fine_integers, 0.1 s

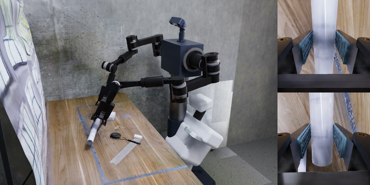R 614 -70 74, 37 9 -92, 89 -32 32, 36. L 691 146 73, 43 -16 -89, 83 -30 46, 37. Camera 932 1684 880, -31 -88 -34, -94 34 0
61449,-6951,7430,23808,17360,5390,3581,69126,14559,7280,22256,15632,3737,3656

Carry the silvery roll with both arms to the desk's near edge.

60459,-7734,7506,23906,17597,5263,3021,67809,13980,7305,22300,15942,3651,3091
